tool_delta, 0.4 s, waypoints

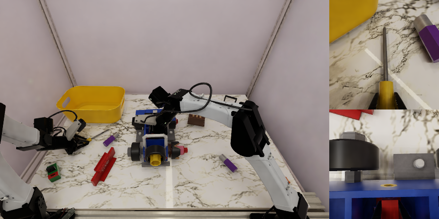R -58 562 478, -50 86 -2, -5 0 100, 16. L -378 632 498, 55 62 56, 71 0 -70, 18. Camera 647, 1 65 76, 100 -1 0

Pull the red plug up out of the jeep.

R518499467500500500484 L504500490500500501519
